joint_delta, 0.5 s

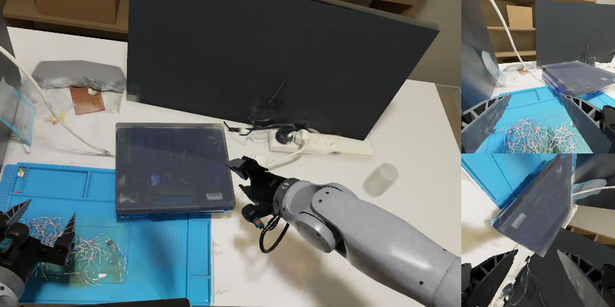R joints 14 -4 -43 -119 -28 0 12, 432 -224 134, 67 42 -60, 34 55 77, 66. L joints 130 -61 -84 -134 -19 18 5, 362 132 123, 90 -31 -32, -33 -95 0, 83. Camera 1 -6 893, 52 -23 -82, -12 -97 20

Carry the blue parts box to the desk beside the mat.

R498328518692451384435511 L365514601539511600452500
